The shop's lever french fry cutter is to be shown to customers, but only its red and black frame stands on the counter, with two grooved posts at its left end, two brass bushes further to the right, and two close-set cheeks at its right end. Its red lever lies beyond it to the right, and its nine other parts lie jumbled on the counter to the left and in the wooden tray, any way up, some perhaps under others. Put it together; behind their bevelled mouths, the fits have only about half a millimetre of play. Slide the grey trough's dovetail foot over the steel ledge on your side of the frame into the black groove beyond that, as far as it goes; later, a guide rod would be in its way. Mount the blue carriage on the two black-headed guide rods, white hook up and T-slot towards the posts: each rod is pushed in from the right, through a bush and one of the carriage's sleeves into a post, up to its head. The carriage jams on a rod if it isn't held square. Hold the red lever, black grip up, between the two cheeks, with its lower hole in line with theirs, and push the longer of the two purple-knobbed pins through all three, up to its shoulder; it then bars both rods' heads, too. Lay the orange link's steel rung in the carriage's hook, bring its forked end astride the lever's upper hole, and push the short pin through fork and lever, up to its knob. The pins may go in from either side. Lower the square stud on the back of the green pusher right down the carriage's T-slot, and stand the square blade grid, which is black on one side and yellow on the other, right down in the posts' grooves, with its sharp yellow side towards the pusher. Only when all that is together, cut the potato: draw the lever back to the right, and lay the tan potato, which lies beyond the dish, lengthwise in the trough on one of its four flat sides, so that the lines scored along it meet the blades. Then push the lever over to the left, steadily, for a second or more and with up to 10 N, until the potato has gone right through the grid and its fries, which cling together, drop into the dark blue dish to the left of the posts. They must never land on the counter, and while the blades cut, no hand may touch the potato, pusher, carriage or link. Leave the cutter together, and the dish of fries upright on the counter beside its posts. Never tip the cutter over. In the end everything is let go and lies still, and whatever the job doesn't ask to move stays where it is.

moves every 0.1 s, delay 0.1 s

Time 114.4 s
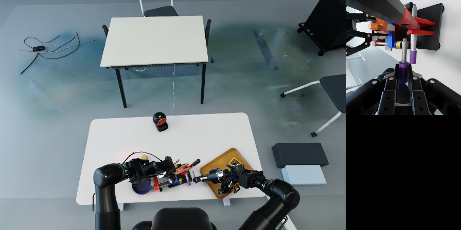C561 R526788305428569498567571522016e603699275 L498796317544589514535497406031e433691291

L503499501498501507490
L502499500498500506490e507501501
L502498500499500506490e506503501
L502500500498500506490
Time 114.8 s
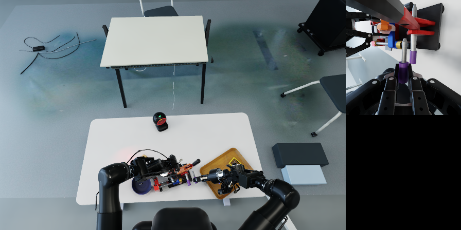C561 R526788305428569498567571522016e603699275 L499795317534593511535498406031e438690291

L502500500498500507490
L502499500498500507490
L502499500498501507490e509504501
L502499500499501507490e507506501
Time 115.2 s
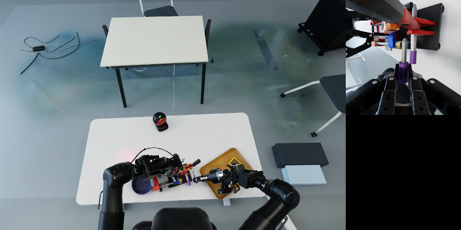C561 R526788305428569498567571522016e603699275 L499795317524597508535499406031e443691291

L502501500498500506490
L502501500498500506490
L502500500499500503490
L502499500
